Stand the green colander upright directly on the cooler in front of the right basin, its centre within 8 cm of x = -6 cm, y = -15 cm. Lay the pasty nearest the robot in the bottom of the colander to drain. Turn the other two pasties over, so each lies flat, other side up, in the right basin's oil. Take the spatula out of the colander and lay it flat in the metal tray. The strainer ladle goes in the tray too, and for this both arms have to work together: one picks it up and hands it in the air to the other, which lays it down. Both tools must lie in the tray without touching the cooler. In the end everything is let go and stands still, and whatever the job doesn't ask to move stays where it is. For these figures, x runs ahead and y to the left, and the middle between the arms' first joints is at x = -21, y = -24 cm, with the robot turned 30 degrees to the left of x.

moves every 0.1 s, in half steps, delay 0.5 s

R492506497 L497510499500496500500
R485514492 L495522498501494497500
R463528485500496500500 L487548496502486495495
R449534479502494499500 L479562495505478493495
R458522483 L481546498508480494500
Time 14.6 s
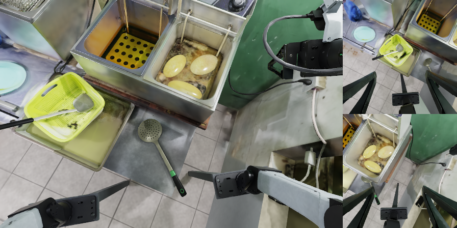C572 R580584305492587548599501514098 L406581284500588547599494510098

R457524486506500499500 L480538506511480495500
R454528490506502499500 L480538508513480495500
R442540483504498500500 L479552504512478494500
R459526490 L484536504511482495500
R461524491507504501500 L482532509513482495492
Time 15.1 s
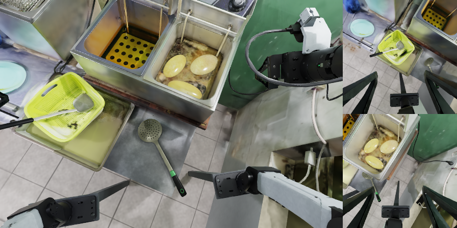C572 R572592301489590543598502520098 L404593281500590544598492518094

R455528492507504501500 L480536510513480495492
R443540485504500500500 L479552504512478492500
R457528491 L484536504510482493500
R460526491507504501500 L481534507512482494500
R454530490507504501500 L482538509512480494500
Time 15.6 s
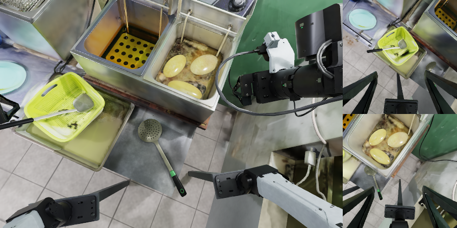C572 R562600296489590541597502523098 L401603281497589546595489528090

R446542483507502501500 L479554504512478492500
R459528490505504502500 L485538506510482493500
R463528490508506503500 L481536507512482494492
R460532487508504503500 L480538510513480495492
R454548476505500502500 L479554506512478494500
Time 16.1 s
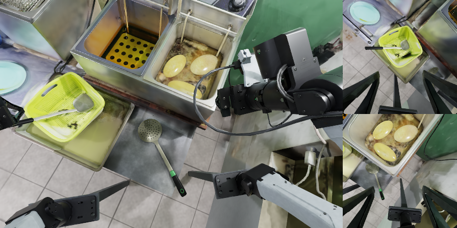C572 R551609291488591539596501528098 L397615280494588547591485539086

R466530486506502504500 L483536506511484495500
R469530487507504505500 L480534510511482495500
R466536482507504505500 L479540511512480494500
R459550469505500502500 L478562505509478491500
R470532482506502504500 L484546504507482492500
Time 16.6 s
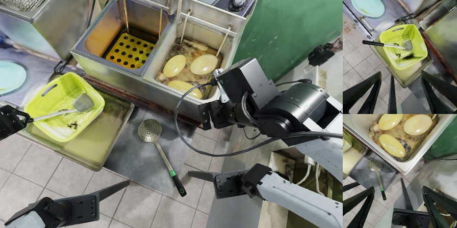C572 R542619285488592537595500532098 L395627278493588547585481550078

R473530482507504505492 L480542510510482493492
R473540478506504504492 L477542512511482495492
R470556464505500502495 L476562506510478493500
R476538476505502502500 L482544505508482494500
R479538477506504504494 L482540509511482495500
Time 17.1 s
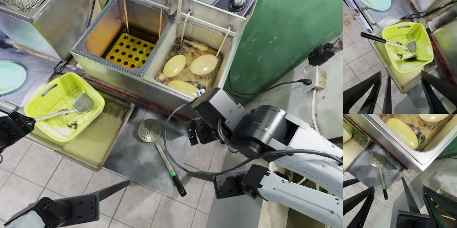C572 R535629278486592535593500536098 L392638277490587548577477559078

R479540472507504505494 L475540513512480496500
R479556459506502504500 L474558507510478493500
R485542472505502502500 L479546504508482494500
R485540474506504504494 L479540506510482497492
R483544471507504505494 L477538512513482498492
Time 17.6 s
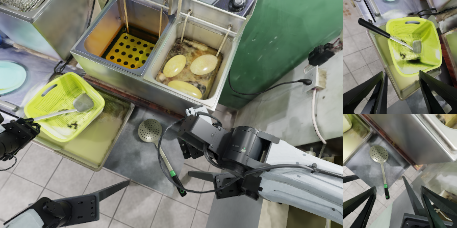C572 R531638271485592535593500538088 L389648276488587549570473566071

R484558456508502503500 L474552507511480495500
R488544468506504504500 L479542504509482495500
R484540470507506505494 L481526507510486497500
R479542468508506507494 L484514513511490499500
R483556457507502505500 L484516508508490498500
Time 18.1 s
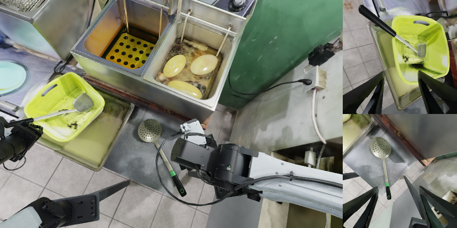C572 R529648262484592535591500541080 L386659276485586549561469573063

R488546468507504505500 L490516503505492497500
R484542470506504508494 L496510502504494498500
R478544466506504508494 L498504501
R480554456505502506500
R485544467505504506500 L503506496
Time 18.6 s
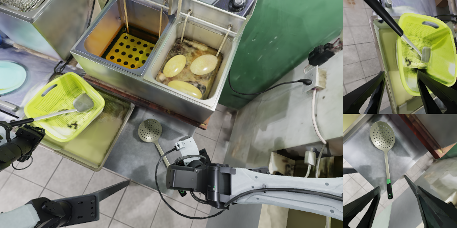C572 R527660251485593535589498545074 L383667276483585549554466577063

R485536474506504508493 L504506495
R485530479506504508493 L504506495
R489530479505502506500 L503504496
R489526483505504506500
R490518489507504505500
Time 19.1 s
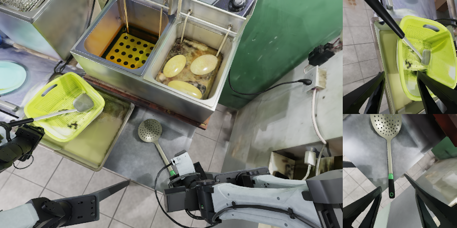C572 R525671242484592535588497548069 L382667276482584551553465577063

R492514493506504504500
R493508499506502504500
R490506498506502504500
R489506497506500504500
R493508495507500501500
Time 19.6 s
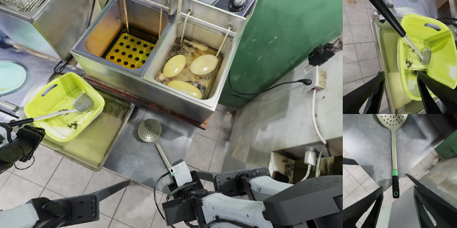C572 R523677236481592534588500548062 L383668276482585550552465578063

R491508496507500501500
R490504498507500501500
R489500501508502503500
R491498505506502504500
R492496506508502503500
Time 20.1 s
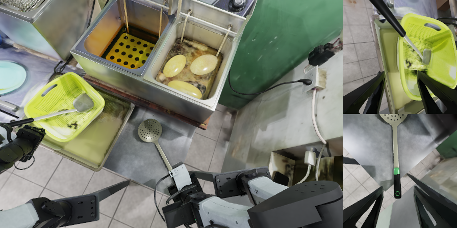C572 R523680234481592534588501548062 L383668276482585550552465578063

R495496507507500501500
R496498509507500501500
R496498506506500499500
R498498505
hold
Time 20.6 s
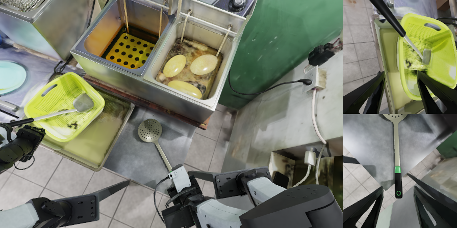C572 R523681233480592534588501548062 L383668276482585550552465578063

R504500503
R505500502
R504500500
R504500500
hold
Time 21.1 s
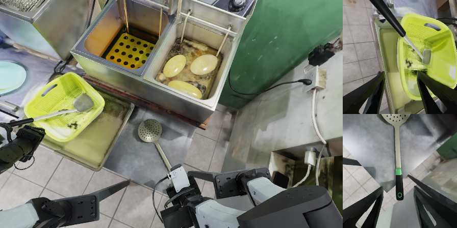C572 R521680234479591537588501547062 L383668276482585550552465578063

hold
hold
R501510497 L498508505
R502520495 L495518512
R503546489498498501500 L490540525
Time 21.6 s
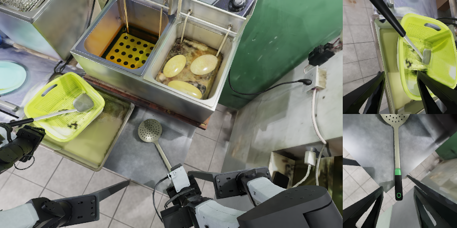C572 R522680234480591537588500548062 L383668276482585550552465578063

R501566484499496503500 L483554542
R498574483498496505500 L474558558506502504500
R493572486497496508500 L467554571511502508500
R483544489495500512500 L467526562513500511500
R479540490495500512500 L471520558512500510500
R477540490495500512500 L473522552509500509500
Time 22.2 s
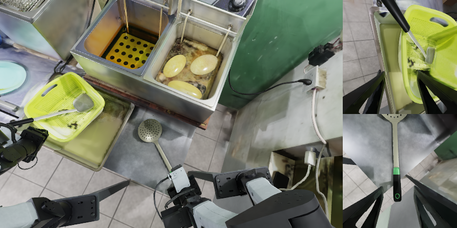C572 R524686233483591538587496549062 L383676275485587546550466580063

R483544493496500509500 L477528548506500508500
R487538493496500509500 L483528538505500506500
R486520494496500509500 L490512528505500504500
R485508492496500509500 L489500522505500504500
R486502494496500506460 L489492519503500505460
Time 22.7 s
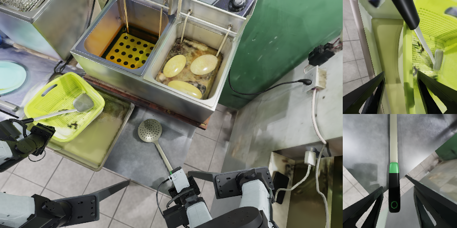C572 R525697232482591538586496550062 L380686282485586548551465579063

R491502496497500504460 L492494515503500505460
R495502498499500503460 L493494513502500504460
R496502497499500503474 L496500502497498504476
R496502497499500503475 L501504497496500502488
R497502499499500503475 L501504497496500502488
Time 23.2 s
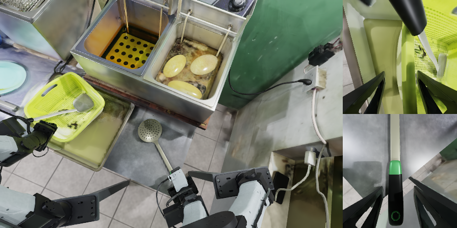C572 R524702232480591537586498550043 L378691286485585550551464578044

L501504497496500502488
L501504497
R500488500498502501490 L500494496
R499476498 L498484492
R497436499498506501490 L496458488
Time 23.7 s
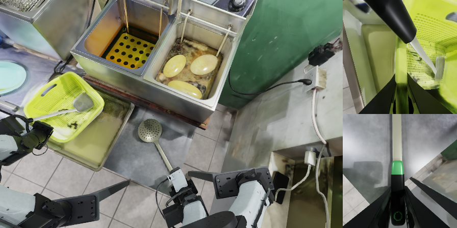C572 R524702232480591537586499551026 L378689289484584552552462577012

R496400500498510501490 L496434484
R498366501500514500490 L493412490
R510356506504516494490 L483398502506502504490
R527372513507516487490 L484414508509502504490
R531390516509514482490 L490436507508502503490
R533404517509512482490 L497452508505504502490
R532430515510508484490 L497460511507504501490
R526424511507508487490 L493462517510504502490
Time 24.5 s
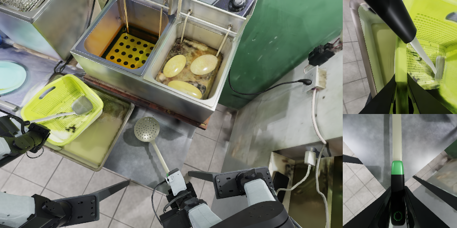C572 R518684229474590534588508546026 L378681284483586547551466579012

R518416509506508490490 L488464524512502505490
R510398506505510493490 L487466527513502504490
R507414505504508495490 L486464530514502506490
R513422507504508495490 L484462531515502508490
R521432510505506493490 L484466531514502506490
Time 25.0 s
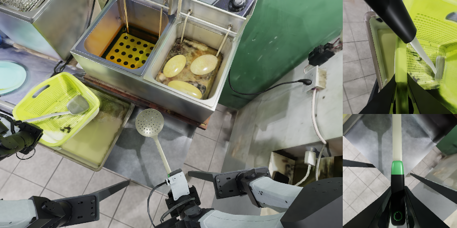C572 R519667229481591537592503540026 L378676281484588545550468580012

R517430507505506493490 L489474526513502504490
R509430504503506496490 L492484520510502502490
R510440506504504498490 L496490513505502502490
R514448509504504498490 L497494508
R514454509 L496494505
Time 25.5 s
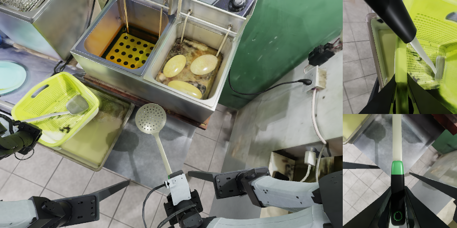C572 R518654228484591538593501536026 L377673282483587546551467580012

R510456506 L497496504
R507458505502504499490
R506458504
R505458504
R507464505
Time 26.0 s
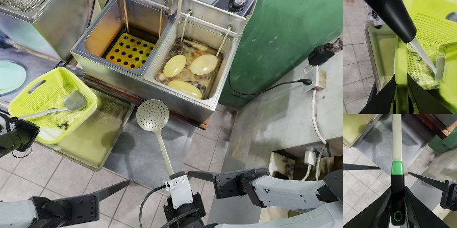C572 R518646228486591539594500533026 L377672284483585549552465578012

R508470507
R510474506
R507474505
R505476504
R505476504
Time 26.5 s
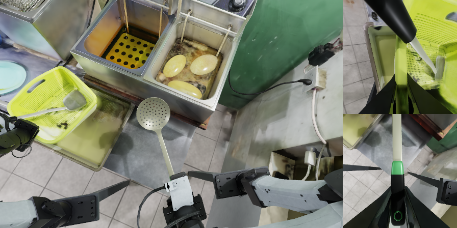C572 R517642227487591540595500532026 L376671285483585550552465578012

R504478503
R505486504
R504496503
hold
hold
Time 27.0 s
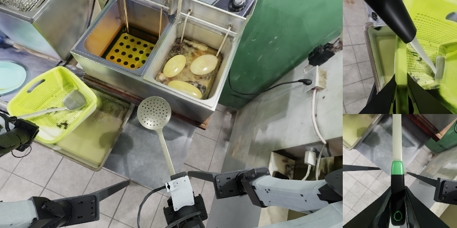C572 R518641227487591540595499532026 L376671285483585550552465578012

hold
hold
L508502498500508500490
L519502497500516500490
L536502495500532500490
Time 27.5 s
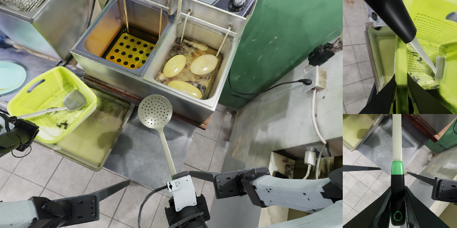C572 R519639228487591540595499532026 L376671285483585550552465578012

L552502491501544497490
L569504485500554496490
L581510479497558495490
L593514470494560492490
L602516466494560492490
L610518461493562490490
L619518457492562488490
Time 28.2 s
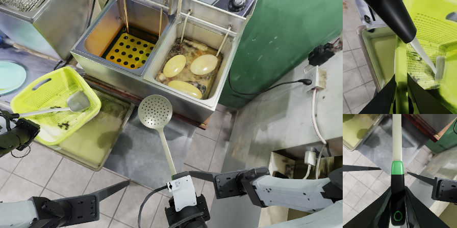C572 R519639228487591540595499532026 L379670286489583554566465567012

L626518456492560488490
L628516457491556487490
L610516461491546487490
L609516462490540485490
L610518461488536486490
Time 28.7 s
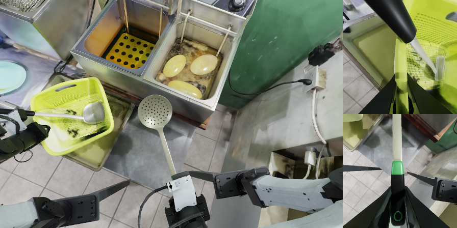C572 R518639228487591540595499532026 L390669285504583555584467544012

L619518459488538486490
L620520458486536487490
L614520459486532487490
L610520461487528489490
L581520465487516489490
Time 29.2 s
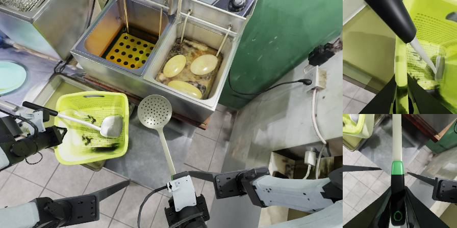C572 R518639228487591540595500532026 L408669284521583551594468514012

L576522463486512491490
L576526463487512493490
L588530461487514496490
L568532461486510494490
L560538460482504496490
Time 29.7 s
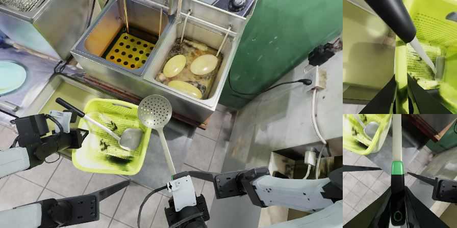C572 R518639228487591540595500532026 L430670283535583543594467489012

L562542459483504498490
L577544458484508499490
L558540459486506498490
L543550465487500500490
L533556472488496499490
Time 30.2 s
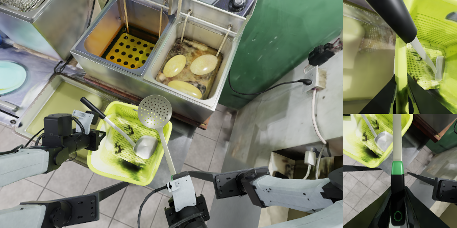C572 R518639228487591540595500532026 L444671282541582539591466477012

L527556473487496502490
L519554475489496501490
L506548486494492501490
L503548487496492500490
L502544486496494500490
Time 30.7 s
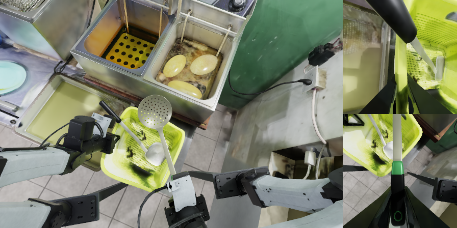C572 R518639228487591540595500532026 L457676279544583534589465470012

L500534487496494500490
L500528487496496500490
L499528485494496501490
L499532480492496502490
L497536477490496503490
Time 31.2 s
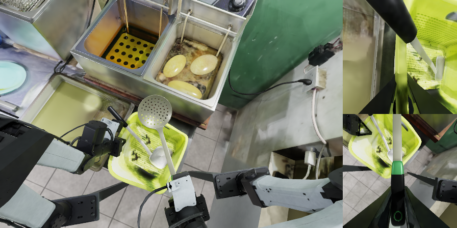C572 R518639228487591540595500532026 L461685277544584532589465470012

L493534474490496503490
L492528475490496503490
L491522478490496503490
L493518477490496503490
L491520473490496503490
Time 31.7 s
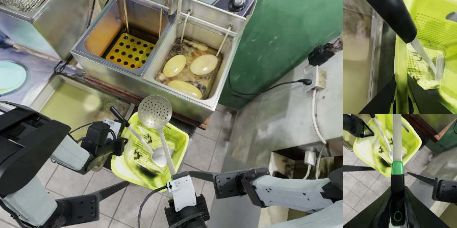C572 R518639228487591540595500532026 L462687278545583533589465470012

L490520471488496504490
L489522470488496504490
L487520471488496504490
L490516476490498503490
L492510484495500503490
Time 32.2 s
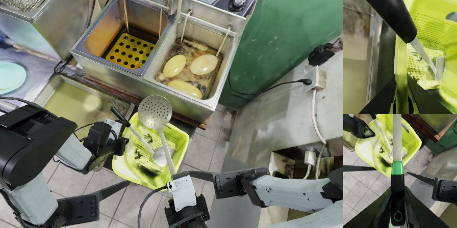C572 R518639228487591540595500532026 L463688279545583534588465470012

L493510486495500503490
L493510486495500503490
L493510486495500503490
L494510488493500504490
L494508488493500504490
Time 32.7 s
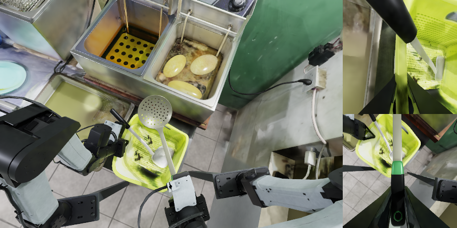C572 R518639228487591540595500532026 L462690277544583533589464472012

L494508488493500504490
L494508488493500504532
L494508488493500504532
L494508488495500503525
L496504497
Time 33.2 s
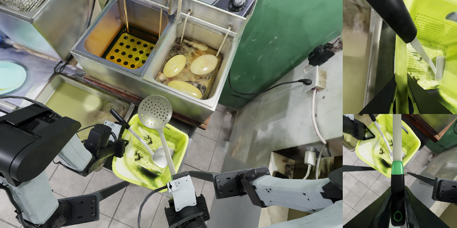C572 R518639228487591540595500532026 L462689277544583534589464472012

hold
L501496506
L502496508
L496482502
L489470497
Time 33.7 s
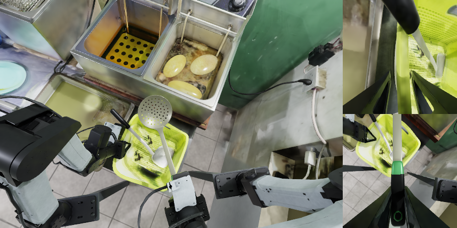C572 R518639228487591540595500532026 L461691274543585530589464474043

L477436485503500501500
L469406482501500502500
L475384481493494508500
L484384472477488516500
L489394461459480525500
L487402453445472533500
L480408443438466536500
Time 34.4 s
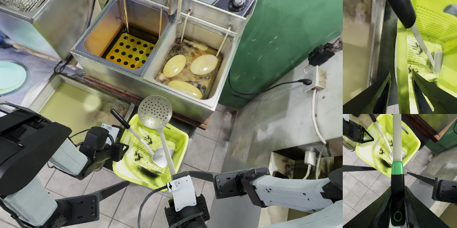C572 R518639228487591540595500532026 L459683273543584532590464475043

L473406439437464539500
L478402439441462539500
L487398444446464539500
L507410443449466535500
L520422443452466534500
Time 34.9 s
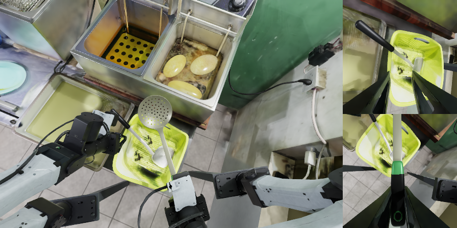C572 R518639228487591540595500532026 L463655276537589528593466485043

L533440442461470529500
L541452448467472524500
L540460455474476520500
L546464463479476515500
L555466467482478514500
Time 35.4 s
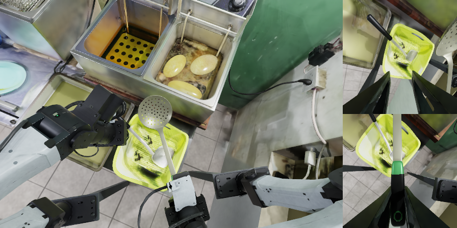C572 R518639228487591540595500532026 L470635272520598506598479508043

L562468468483480511500
L542476472485484510500
L534476474487484509500
L527476475487486509500
L532476479488488508500
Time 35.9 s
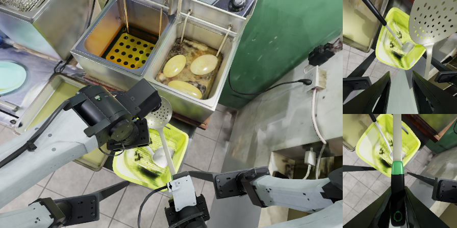C572 R518639228487591540595500532026 L484627266512599494597489520043

L528480476490490507500
L518484477491490509500
L511484481491492509500
L506484486493494508500
L504486487493494508500
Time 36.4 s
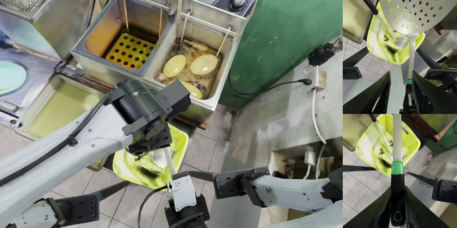C572 R518639228487591540595500532026 L496624264511599489596492527043

L502486486493496508500
L503486485495496507500
L503486485495496507500
L498488487495496507500
L495490489496496506500
